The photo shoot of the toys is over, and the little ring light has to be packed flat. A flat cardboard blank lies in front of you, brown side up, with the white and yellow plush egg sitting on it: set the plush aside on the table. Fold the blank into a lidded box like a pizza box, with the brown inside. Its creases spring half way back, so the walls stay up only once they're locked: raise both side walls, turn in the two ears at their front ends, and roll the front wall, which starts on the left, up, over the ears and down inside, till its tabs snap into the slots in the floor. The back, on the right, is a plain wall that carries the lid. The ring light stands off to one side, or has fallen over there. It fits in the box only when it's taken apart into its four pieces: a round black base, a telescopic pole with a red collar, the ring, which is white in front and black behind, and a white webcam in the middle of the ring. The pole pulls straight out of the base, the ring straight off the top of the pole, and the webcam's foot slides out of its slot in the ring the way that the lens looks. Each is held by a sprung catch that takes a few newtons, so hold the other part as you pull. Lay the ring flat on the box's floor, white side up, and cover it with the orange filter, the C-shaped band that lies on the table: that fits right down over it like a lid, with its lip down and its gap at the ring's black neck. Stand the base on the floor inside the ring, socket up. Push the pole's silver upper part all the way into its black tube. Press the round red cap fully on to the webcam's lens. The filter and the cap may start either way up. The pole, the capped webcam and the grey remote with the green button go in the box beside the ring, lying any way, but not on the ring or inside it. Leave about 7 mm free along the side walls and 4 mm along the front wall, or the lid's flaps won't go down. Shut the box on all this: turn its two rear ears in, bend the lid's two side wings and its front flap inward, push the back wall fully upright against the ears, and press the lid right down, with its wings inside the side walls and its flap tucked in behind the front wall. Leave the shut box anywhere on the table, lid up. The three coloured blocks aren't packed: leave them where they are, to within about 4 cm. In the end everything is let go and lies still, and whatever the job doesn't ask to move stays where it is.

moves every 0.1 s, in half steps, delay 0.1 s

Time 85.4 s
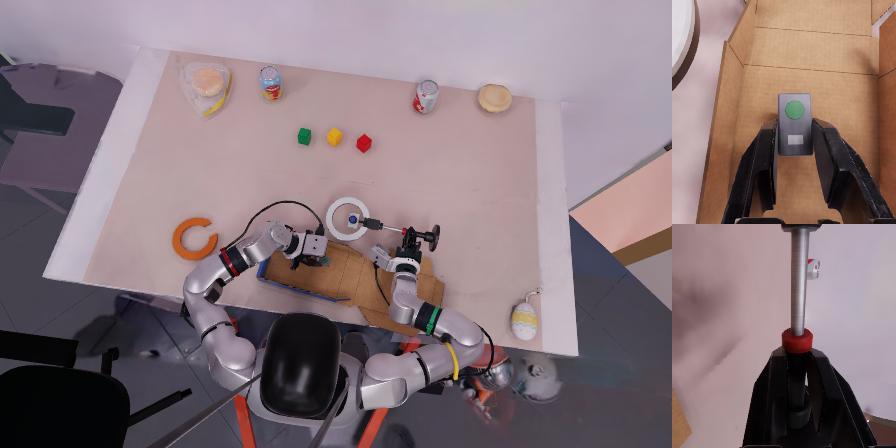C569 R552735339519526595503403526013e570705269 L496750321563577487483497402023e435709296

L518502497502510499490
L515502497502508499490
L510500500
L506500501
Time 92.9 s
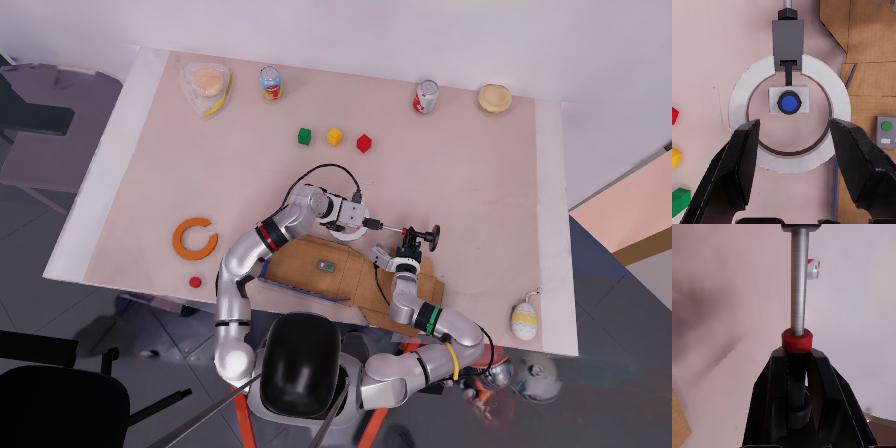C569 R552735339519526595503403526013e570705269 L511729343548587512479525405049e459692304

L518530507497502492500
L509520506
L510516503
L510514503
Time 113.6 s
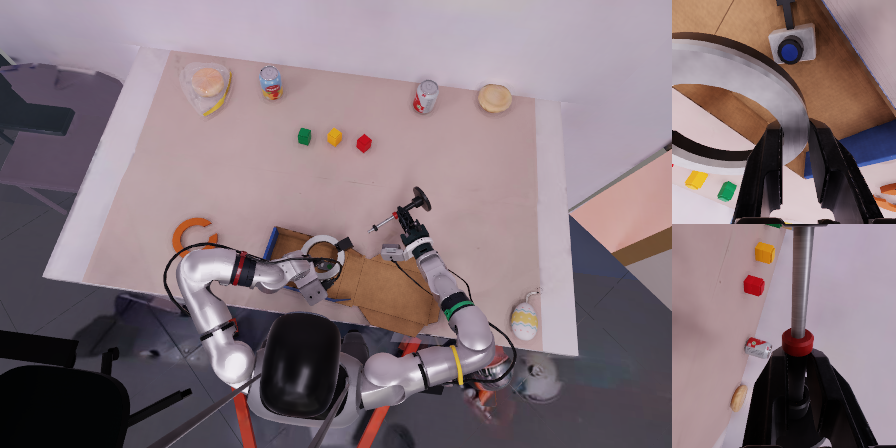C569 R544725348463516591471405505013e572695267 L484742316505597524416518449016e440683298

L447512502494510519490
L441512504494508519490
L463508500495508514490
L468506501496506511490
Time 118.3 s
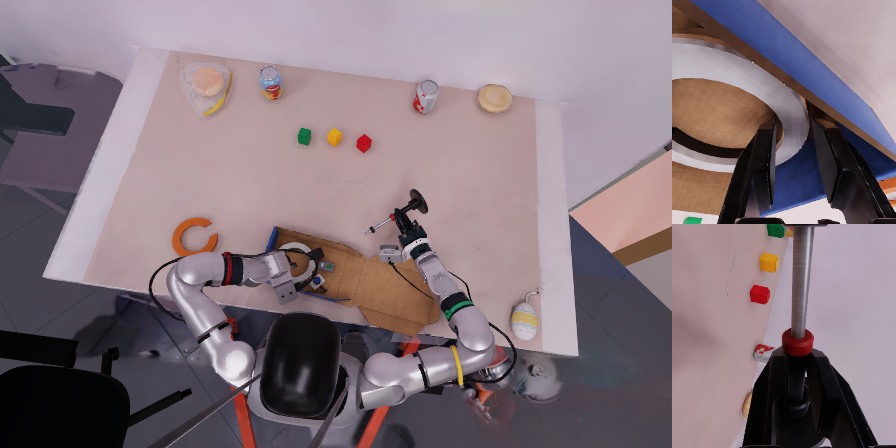C569 R542726347461519590476404510013e572695267 L466759318488597519410498456026e434689296

R446496478473488535490 L499472498
R449496478475488533490 L499442498
R458496484482490526490 L500436497
R455494483481490529490 L511434494495498494500
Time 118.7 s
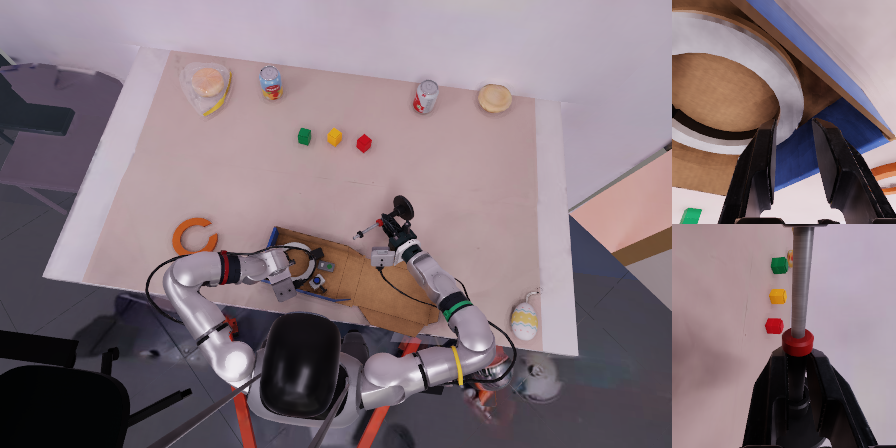C569 R533727343451525583494403525013e572694267 L465755319487597520411497455025e433687295

R447496479477488532490 L511430494493494488500
R439498475470486537490 L518430497488486477500
R438498474471486539490 L522438496482480469500
R438496474471486539490 L526444498479476465500
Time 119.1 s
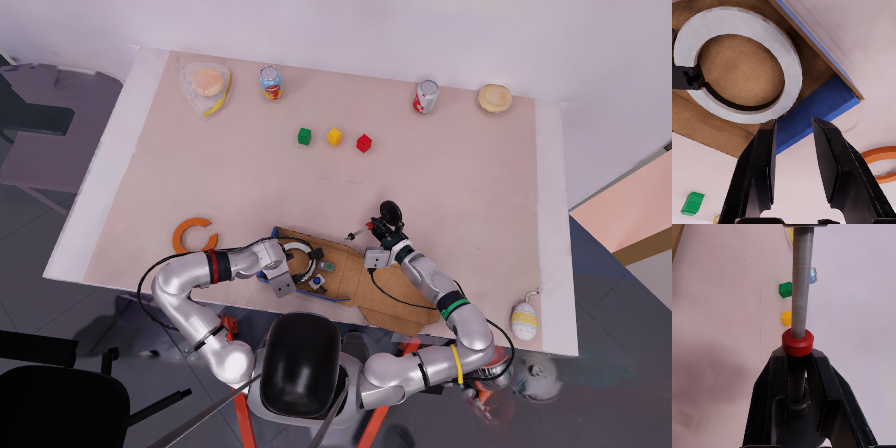C569 R526726340442527577508408538013e572695268 L466744318492598516412501452025e430682292

R437496472471486539490 L527442500478474464500
R437498472470484540490 L528440501480474463500
R439498471470484540490 L528440501480474463500
R440496472470486540490 L528438501481474461500
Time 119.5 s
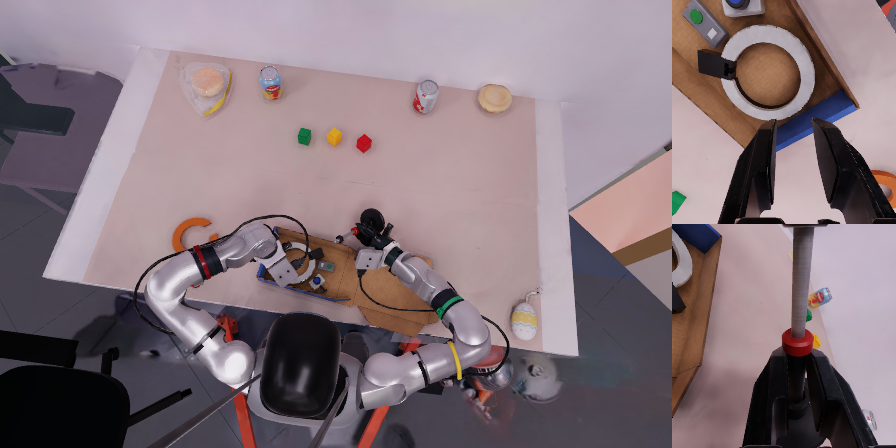C569 R515727336430526567525421556013e571697270 L469735318511599502424510436025e427681289

R444494474471488539490 L528438501481474461500
R443494473471486539490 L528436501481474461505
R439492471473484540490 L528434501481474461505
R440492472471484541490 L528434501481474461500
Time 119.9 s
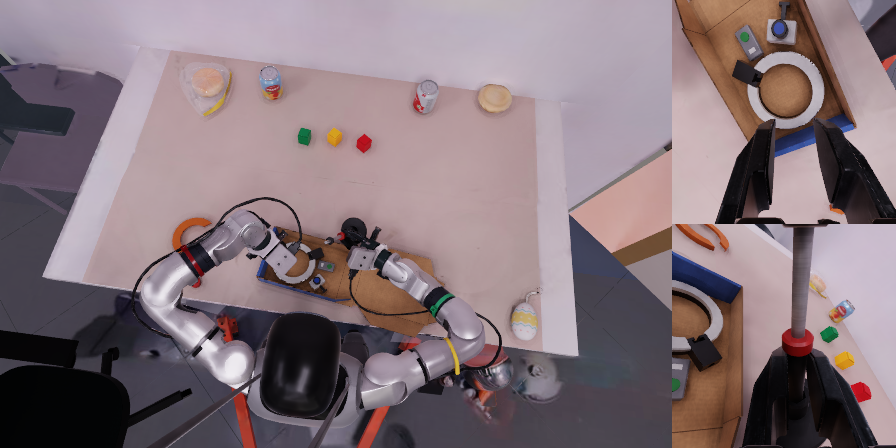C569 R506727332421521558536439571013e569701273 L472727318531595494438515423028e426680287

R441492474470486540490 L527434503481474461500
R444492474471486539490 L528434501481474461500
R445490473471486539490 L527432503481474461500
R443490470473486540490 L527432503483474460500
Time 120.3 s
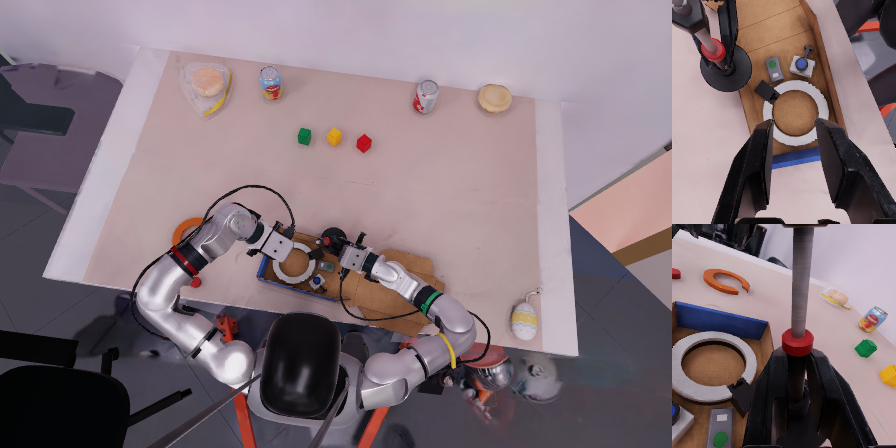C569 R498727329415514550541459581013e567705275 L475720318548587490452516414029e425680286

R445490473471486539490 L527432503483474460500
R464488482483490527490 L520448500489484471500
R467488482485492523490 L517452500489486476500
R470488483485492523490 L518454501492486476500
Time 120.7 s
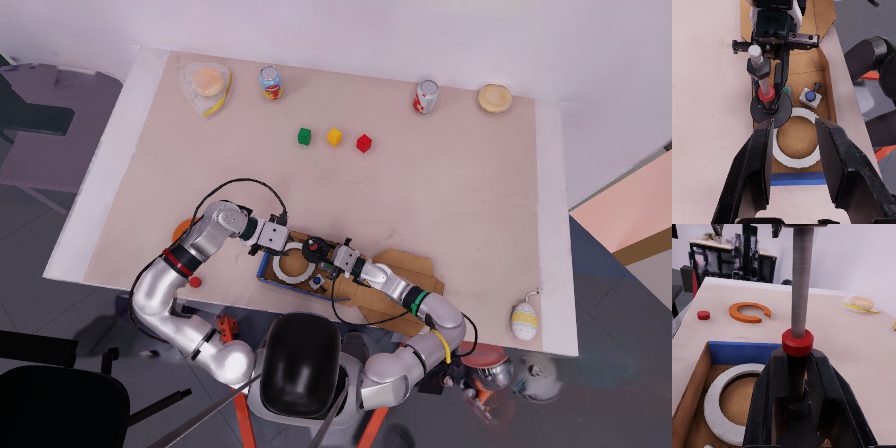C569 R489728325410504543542482589013e563711278 L479712318566575490470513406029e423680284

R463490480485490526490 L518452501491486474500
R474488485490492520490 L513460500495490479500
R486488491496494511490 L512464499494492482500
R494488492498496507490 L510466500495492484500
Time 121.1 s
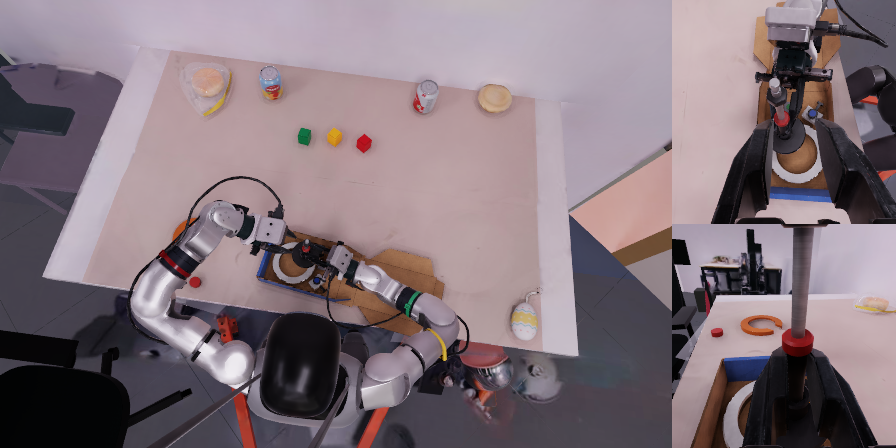C569 R485728323409498541541493591013e561714279 L481708318574567491479511403029e423680283

R493490490499496506490 L512466499495492484500
R493490490502496506490 L512464499495492484500
R493490490502496506490 L513464498495494484500
R493490490501496504490 L512466496495494484500
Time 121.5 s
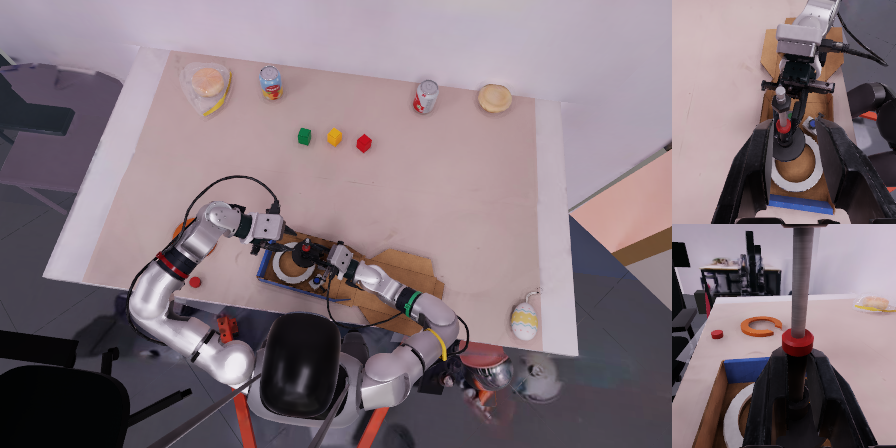C569 R485727323409497541541494591013e561715279 L482705319578562493485508401029e422680282

R495494494 L510472497499496488500
R496498495 L508476497501500492500
L506480495502502493500
L506482495502502493500
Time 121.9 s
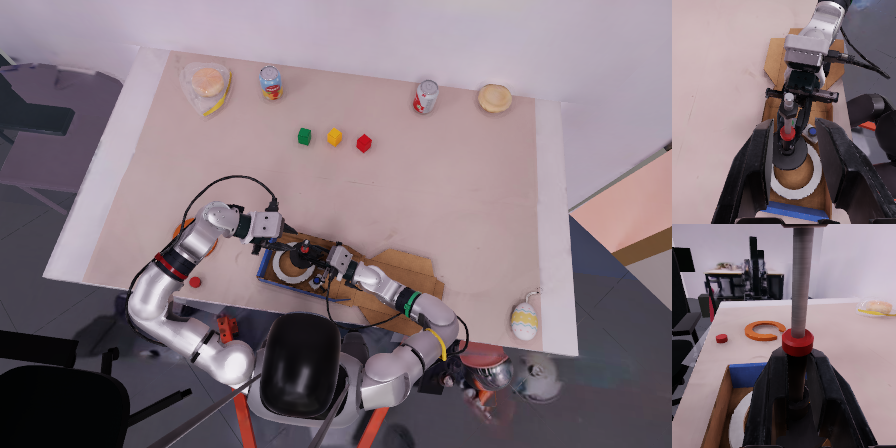C569 R484726322408495539540495592013e561715279 L482703319581559495489506401029e422679281

L505482496502502493500
L505482496504502495500
L503486498
L502490499
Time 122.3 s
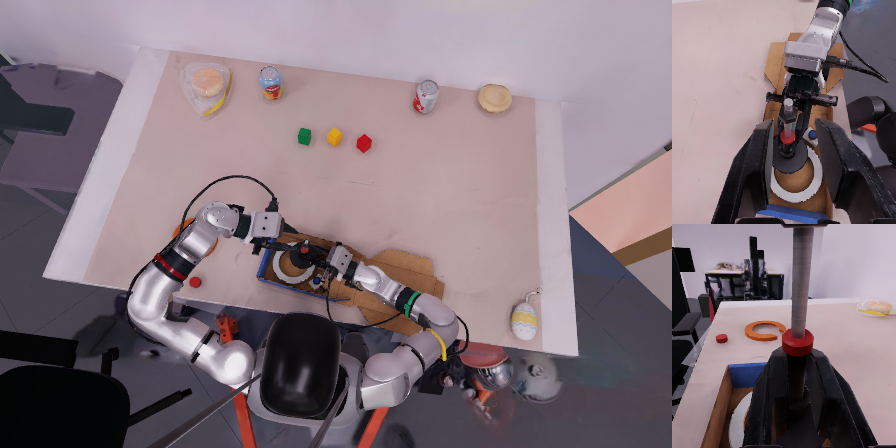C569 R484726322408495539540495592013e561715279 L483702319582558495488508401029e422679281

L502496499
hold
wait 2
L511512502498500497500
L520520503495500494500
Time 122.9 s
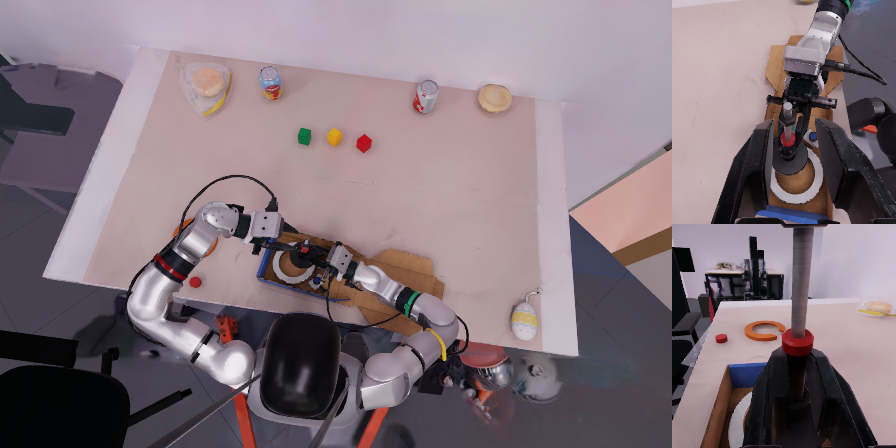C569 R484726322408495539540495592013e561715279 L483701318582557495488508401029e422679281

L522526503495502494500
L521522502
L518518501
L517516500
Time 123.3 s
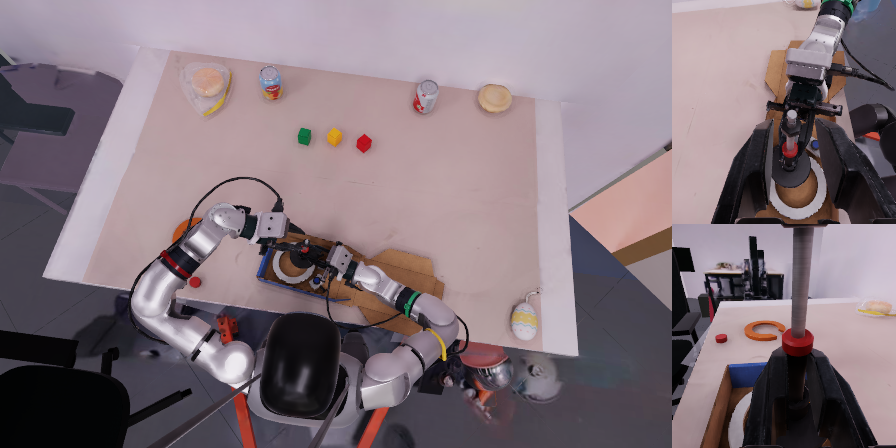C569 R484726322408495539540495592013e561715279 L486704319584554494488507401029e422681283

L516516498
L515516497
L515516497
L512514499
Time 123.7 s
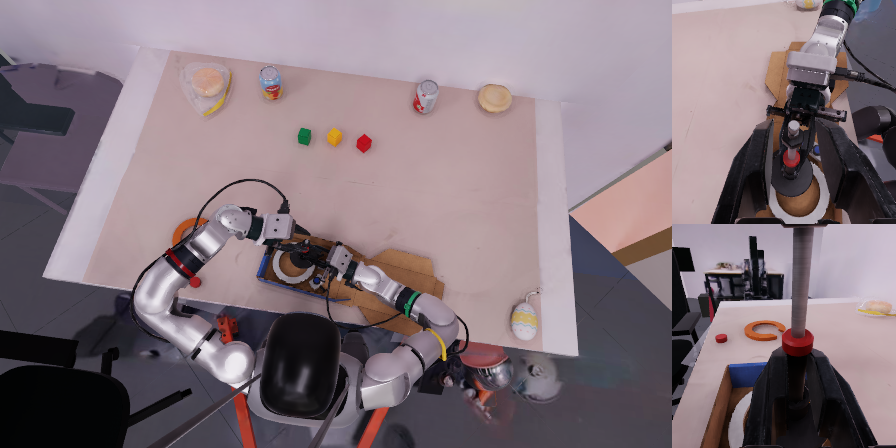C569 R484726322408495539540495592013e561715279 L489706319584554494488507401029e423681284

L506512498
L503508498
L502508499498500501470
L500506500498500501470
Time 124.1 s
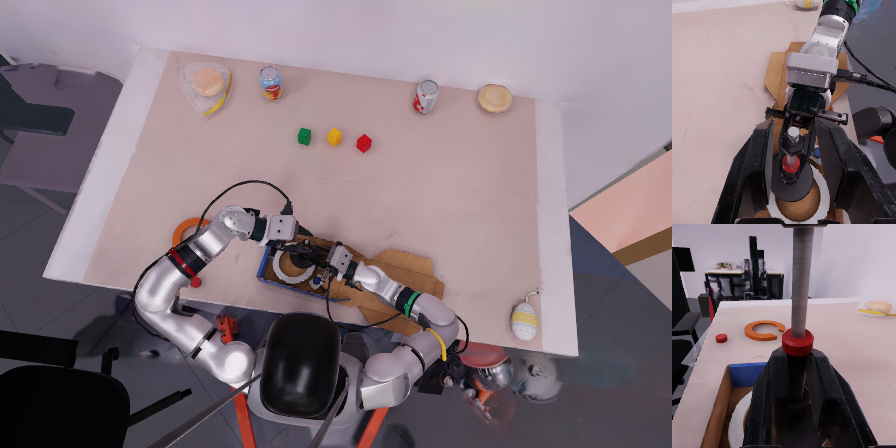C569 R484726322408495539540495592013e561715279 L491707319584554494488507401023e424681285

L500506500498500501484
L500506497498500501494
L500506497498500501494
L500504497498500501494
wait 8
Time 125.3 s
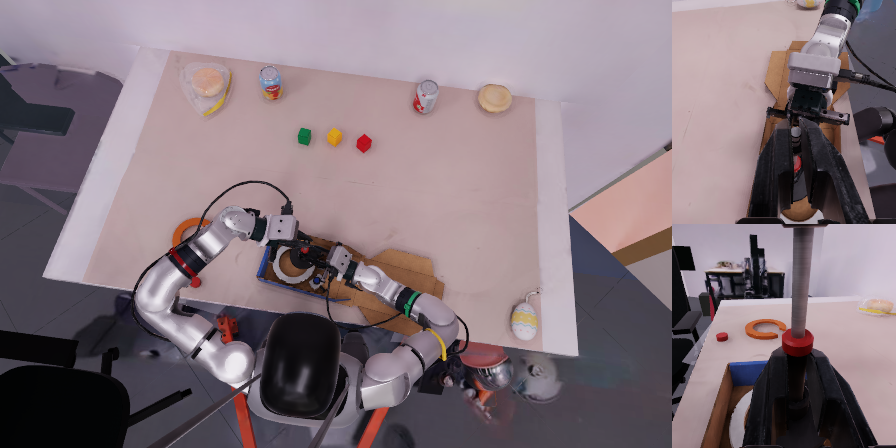C569 R484727322408496539539495592013e561715279 L491707319584554494489507401007e424681285

R500488500502500503490 L498506501
R498482501505500506490 L496512501497498502494
R497470500506498508490 L494520502
R497460500509498508490 L492528503496498505494
R500454500509498508490 L492532503496498505494
R499450498509498508490 L492532503498498507494
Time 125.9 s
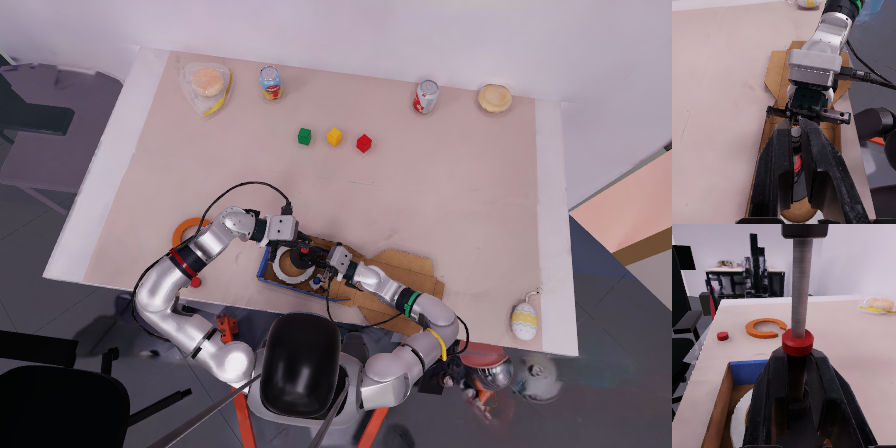C569 R484726322408496539539495592013e561714279 L490708319585553494489506401007e424682285

R499450498506500508490 L492534503498500507494
R499452498508500507490 L492532503498500507493
R500454500508500507490 L492532503
R500456500508498507490 L492532503
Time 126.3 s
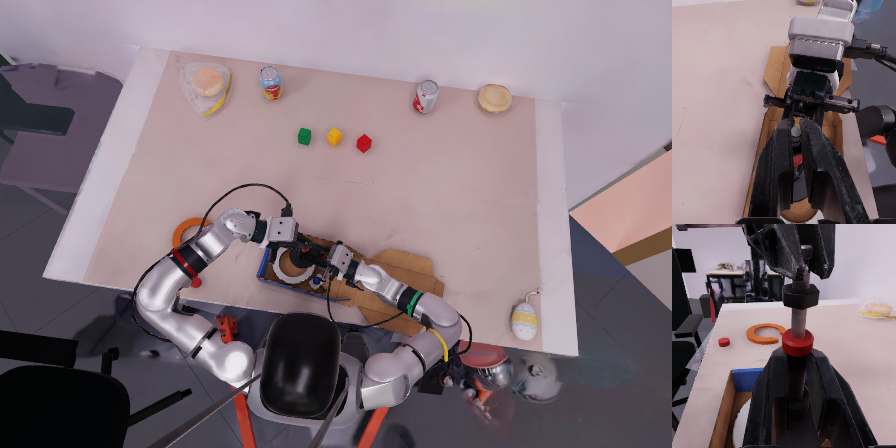C569 R485723322408495539539495592013e562713279 L490711319584554494489506401007e423683285

R500462500508498507490 L493528500
R497460500508498507490 L493526500498500507493
R497458500509500508490 L493526500496500505493
R497456500509500508490 L491526502496500505493
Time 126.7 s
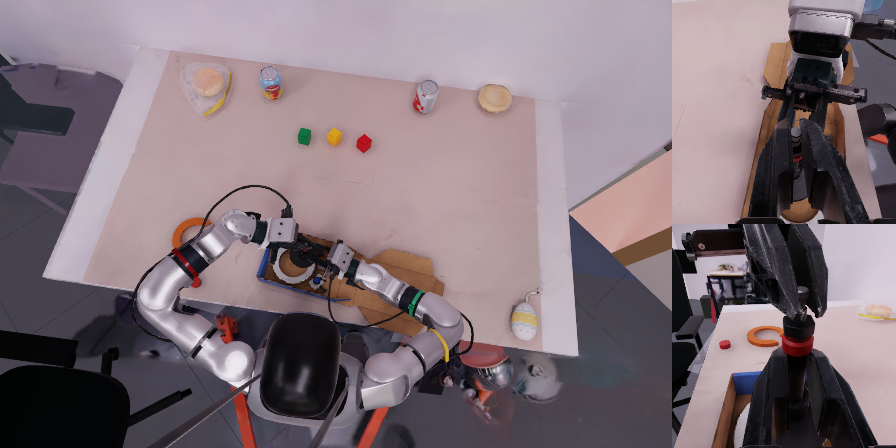C569 R485721322408495539539495592013e563711278 L490713320584554494489506401007e423684286

R497458500509500508490 L493524500498500507493
R498458501510498510490 L493522500498498507493
R497458500510498510490 L493522500498498507494
R496458501510498510490 L493522500496498508494
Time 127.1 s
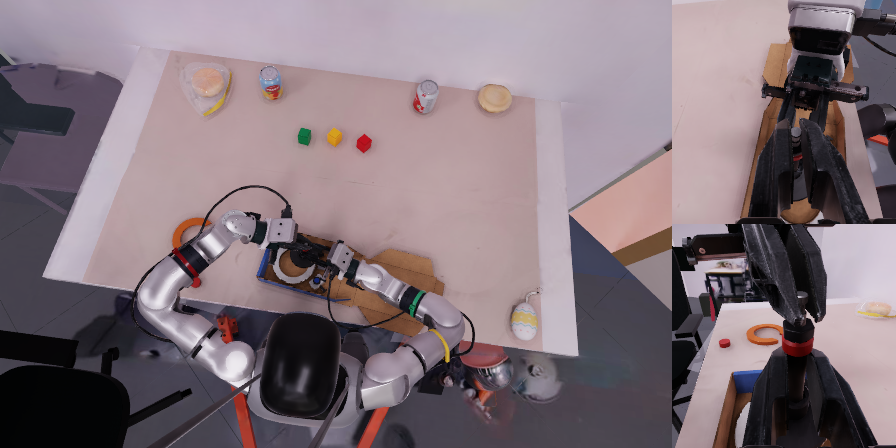C569 R485721322408497539539496592013e563711278 L490714320585553494489506401007e423684286

R497458502510498510490 L493522500496498508494
R496458501511498512490 L491522502496498508494
R497460500510498510490 L490522500496498508494
R497464500510498510490 L490524500496498508494
R496470498509498508490 L490528500494498509494
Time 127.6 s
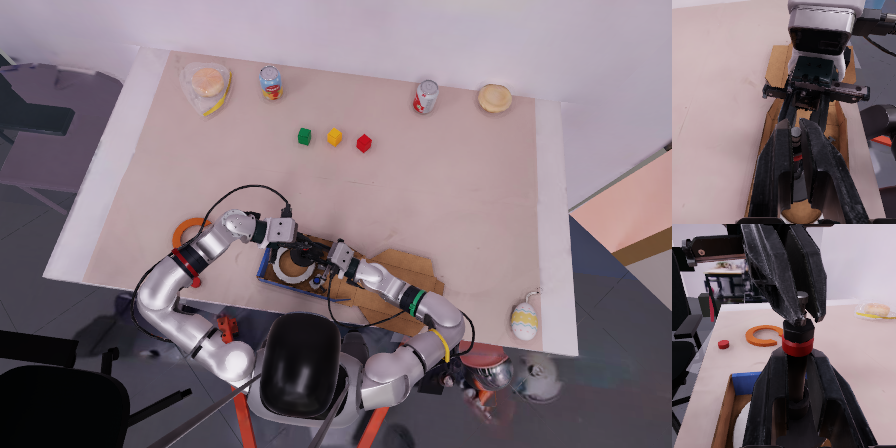C569 R485720322408496540540495592013e563711278 L490713320585552495489508401007e423684286

R496474498506498508490 L490530497493498510494
R498480497505498506490 L489534498491498512494
R498482497505498506490 L489534498491498512494
R498484497504498505490 L489536498491498512494
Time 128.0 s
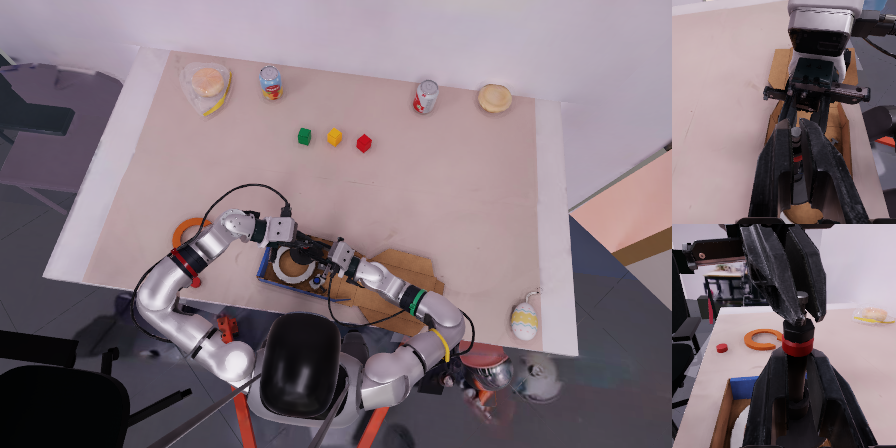C569 R485719323408495540540494591013e563710279 L490711320586552496489510401007e423684285

R498486497504498505490 L488538497491498512494
R498488497504498505490 L488538497490498513494
R499488496 L488540497490498513494
R499488496 L488540497490498513494
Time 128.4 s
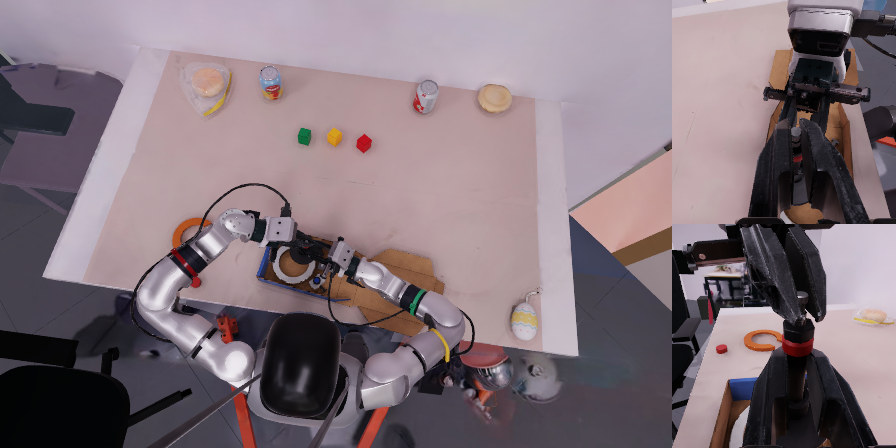C569 R485718323408494540540494591013e563710279 L490711321586551496489511401007e423683285

R499490496 L489540496490496513494
R499490496 L489540496490496513494
R502508496499500498490 L494526495492498509494
R503528498494502495490 L498512494495500504494
R503528498494502495490 L496514495495500504530
R503534498494500492490 L495520496494500505530
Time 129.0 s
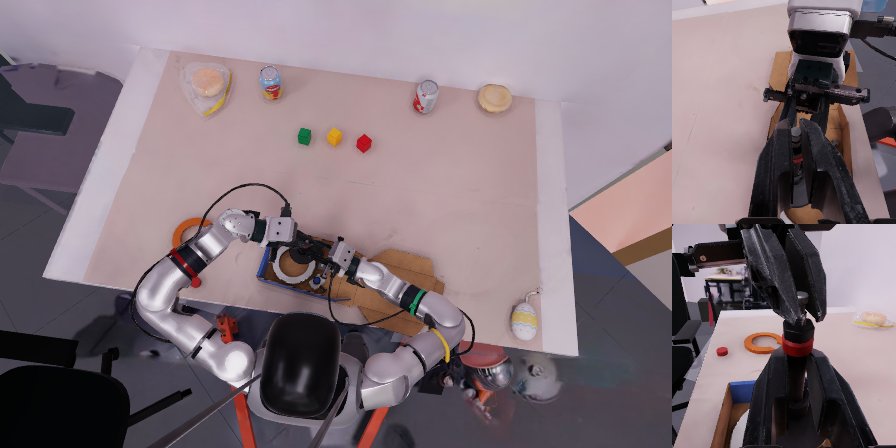C569 R485716322409490540540494591013e563710279 L491709320586550495488511401010e423683285

R500556500487500482490 L491528502493498510521
R498564501485500479490 L489528506493494510500
R502578509480504473490 L492522509496494508500
R502578509480506473490 L492522509498494507500
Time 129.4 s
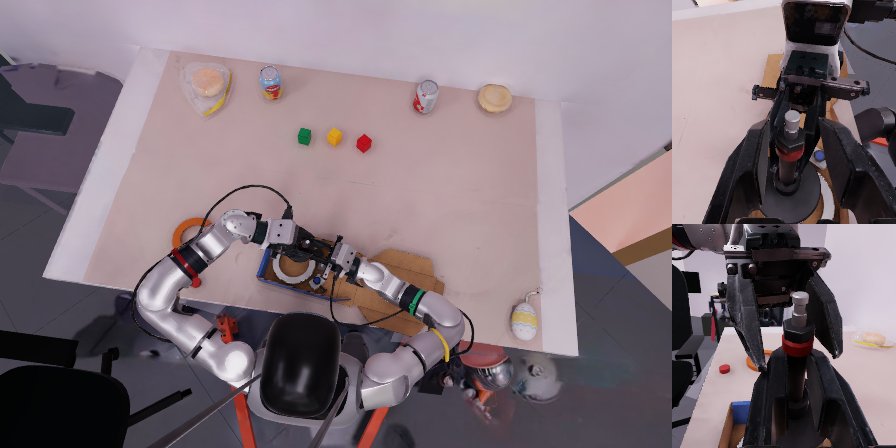C569 R485711321409482537539492592013e563711279 L491710318586551492486509401035e423683285

R502574509481504474490 L492520509498494507500
R502568506482504476490 L467510509500496507500
R502562506485504479490 L444496512500496507500
R505556506486504481490 L445520516503496510506
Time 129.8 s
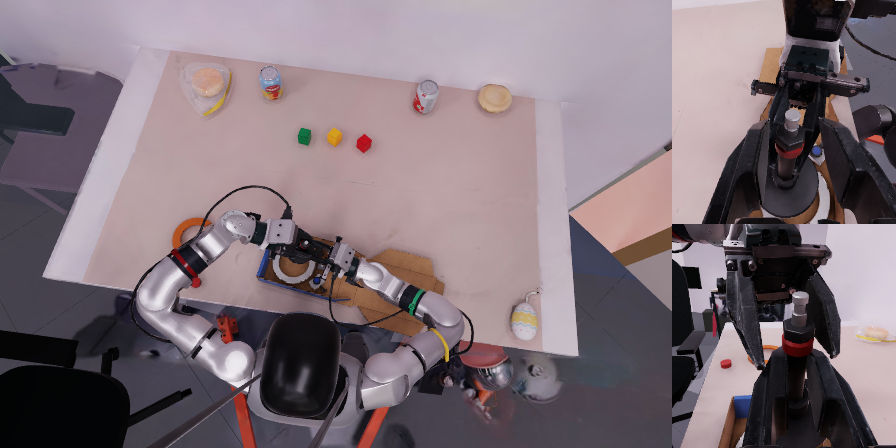C569 R484713321408486537538493592013e563711279 L488712318584553492487506401035e423684285

R506550508487504482490 L466538515504498512506
R505540506489504486490 L481550511507500512500
R504526505494504492490 L488542511508500511505
R502514503 L491534512509500508505
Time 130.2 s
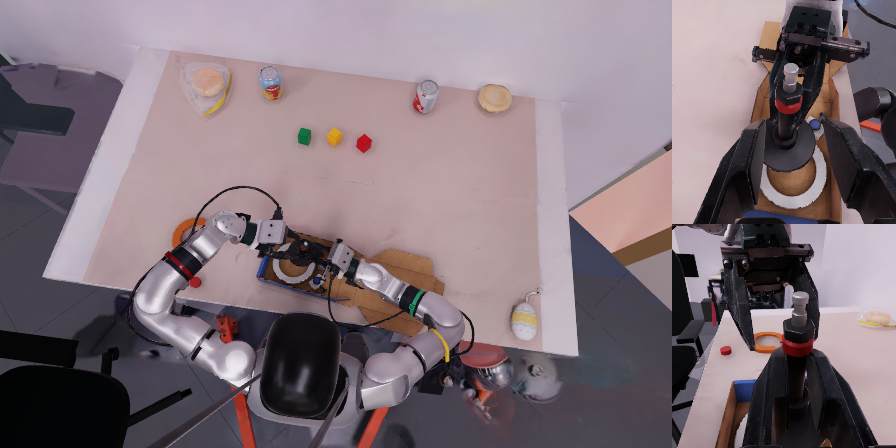C569 R485719321408493539539495592013e563711279 L482719320581559492488503401042e422685284

R501506502 L493526510508500507500
L493520510506500505500
L493516510506498505500
L494514509506500505500
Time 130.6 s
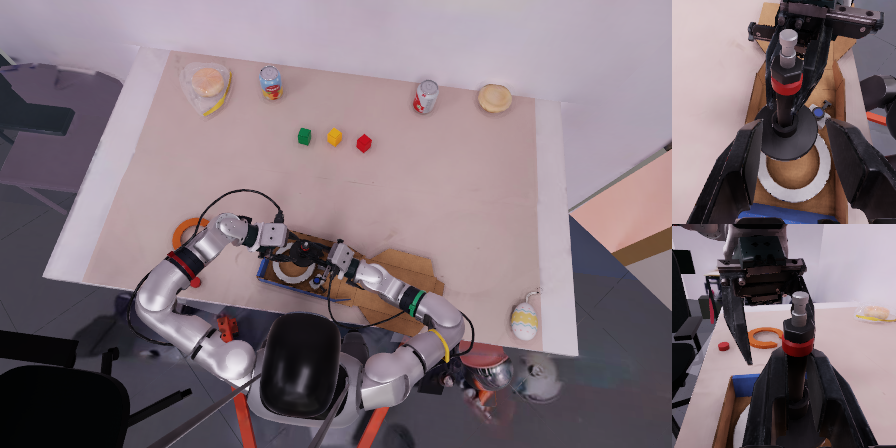C569 R485720322408495539540495592013e563711278 L481724320578562493488504401045e422686284

L496512508505500504500
L496512508505500504500
L494510509505498504500
L496506508507500502500
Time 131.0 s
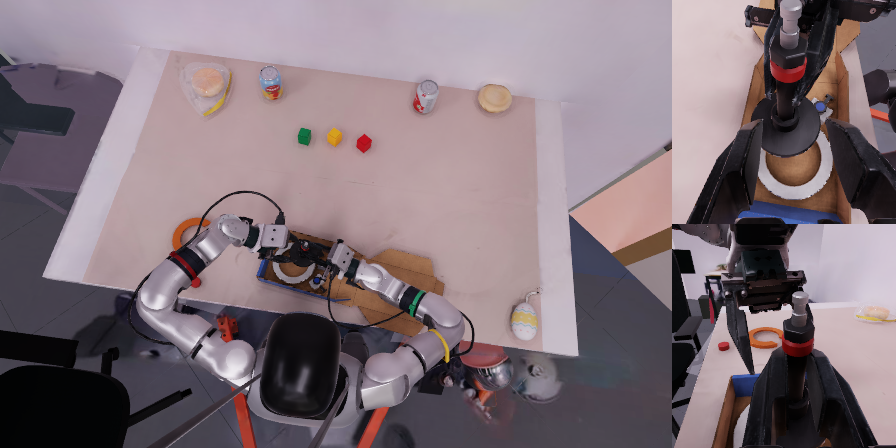C569 R485720322408495539540495592013e563711278 L481727320577564493488504401045e422687285

L498500507
L499498506
L498496507
L498496507
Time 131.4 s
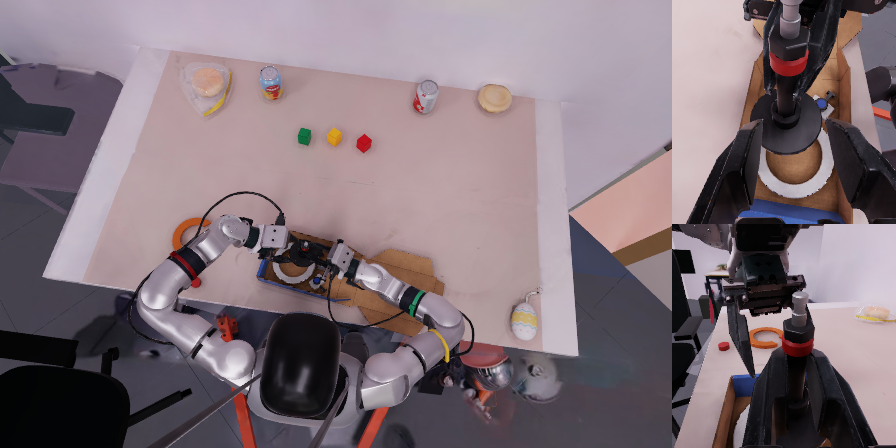C569 R485720322408495539540495592013e563711278 L481728321576565494488504401045e422687285

L498496507
L499496506
L500496503
hold
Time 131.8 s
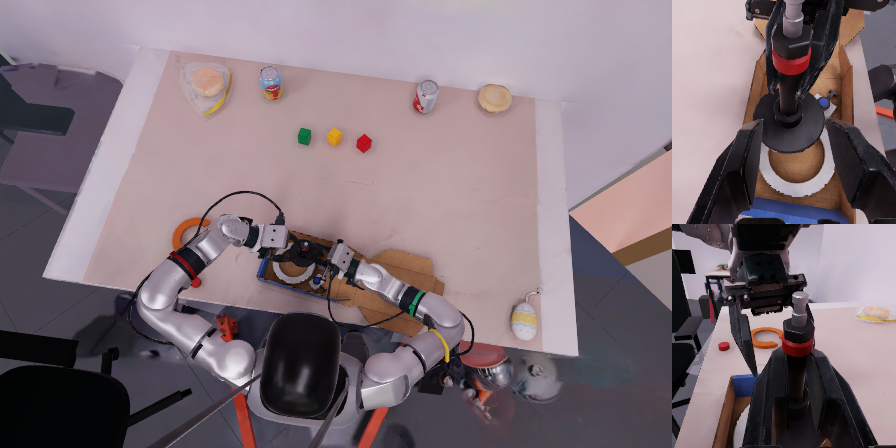C569 R485720322408495539540495592013e563711278 L480728321576565494488506401045e422687285

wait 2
L511508502
L518516501
L523520498
L514516495
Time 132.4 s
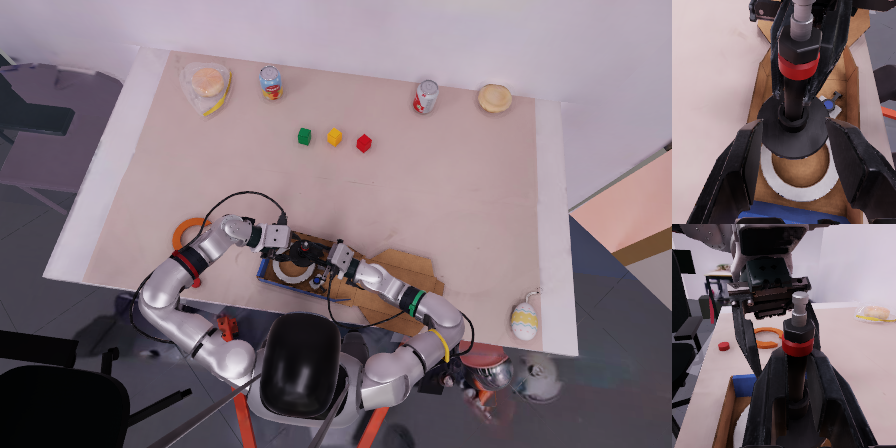C569 R485720322408495539540495592013e563711278 L482729322576565496488507401045e423688286

L509516496
L509516496
L512518496
L514518495
